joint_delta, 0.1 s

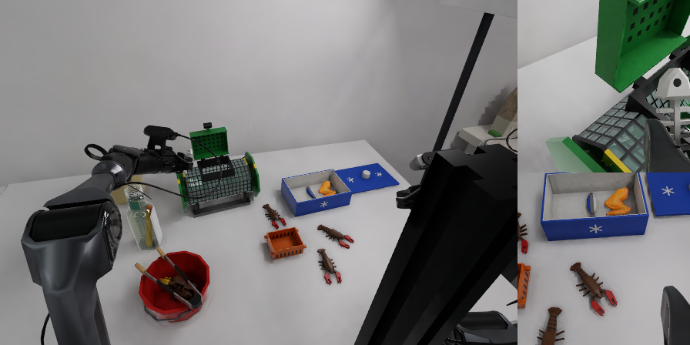R joints -13 39 -37 19 41 -21, 237 -292 242, 79 2 -61, 2 -100 0, 17. L joints -2 115 -93 -64 36 75, 552 172 189, 67 -53 -51, -59 -81 6, 19. Camera -143 116 650, 78 -18 -60, -22 -98 0

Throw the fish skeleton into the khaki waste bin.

R500500500500500500501 L565520473422449533494
